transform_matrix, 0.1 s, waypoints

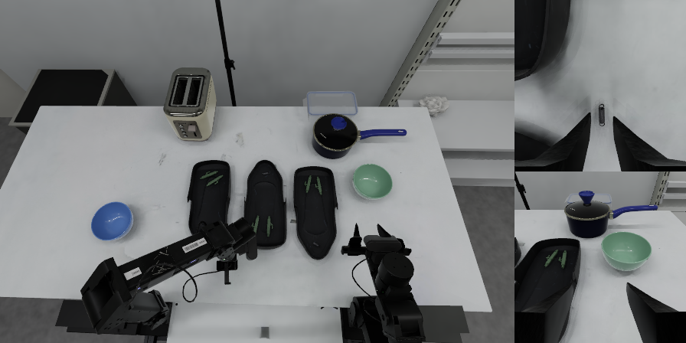R 224 -307 147, 91 -2 -42, -2 -100 0, 59. L 160 97 24, -1 1 -100, -100 -7 1, 22. Camera 22 -22 914, 44 3 -90, 1 -100 -3
right matrix: 0.420 -0.025 0.907 0.224 -0.006 -1.000 -0.025 -0.307 0.907 0.005 -0.420 0.147; gripper: 0.059
left matrix: 0.071 -0.997 -0.014 0.160 -0.997 -0.071 0.007 0.097 -0.008 0.014 -1.000 0.024; gripper: 0.022

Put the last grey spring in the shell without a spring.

right matrix: 0.425 -0.017 0.905 0.224 -0.001 -1.000 -0.018 -0.307 0.905 0.007 -0.425 0.147; gripper: 0.060
left matrix: 0.087 -0.996 -0.012 0.161 -0.996 -0.087 0.010 0.097 -0.011 0.011 -1.000 0.021
